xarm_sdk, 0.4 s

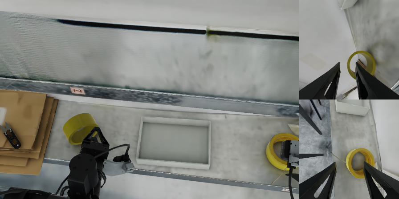R 336 -278 75, 27 49 -83, 96 -10 26, 63. L 362 231 87, 95 13 -30, -32 31 -89, 38. Camera -5 10 899, 52 9 -85, 10 -99 -5
right.set_servo_cartesian([335.5, -277.8, 75.5, 162.7, -30.1, 93.2])
right.set_gripper_position(549)
left.set_servo_cartesian([361.7, 230.8, 87.1, -108.3, 19.8, -88.8])
left.set_gripper_position(325)

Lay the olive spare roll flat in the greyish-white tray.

right.set_servo_cartesian([335.5, -277.8, 75.6, 162.7, -30.1, 93.2])
right.set_gripper_position(555)
left.set_servo_cartesian([368.3, 236.7, 82.9, -104.7, 22.5, -84.9])
left.set_gripper_position(329)
